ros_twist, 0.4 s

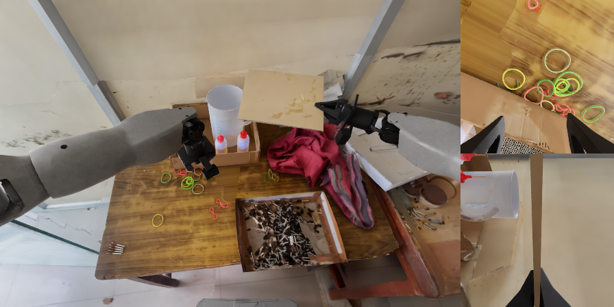R 663 -195 288, 42 91 -1, 1 1 100, 4. L 553 177 128, 1 1 -100, -55 83 0, 55. Base. Head 0 57. Camera 161 60 783, 55 2 -83, 1 -100 -2

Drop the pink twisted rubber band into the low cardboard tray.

right_twist: {linear: {x: 0.023, y: 0.116, z: -0.009}, angular: {x: 0.02, y: 0.00, z: 0.10}}
right_gripper: {position: 0.000}
left_twist: {linear: {x: -0.048, y: -0.019, z: -0.026}, angular: {x: 0.02, y: -0.01, z: 0.34}}
left_gripper: {position: 0.039}
cmd_vel: {linear: {x: 0.000, y: 0.000}, angular: {z: 0.002}}
head: {pan: 0.00, tilt: 0.00}
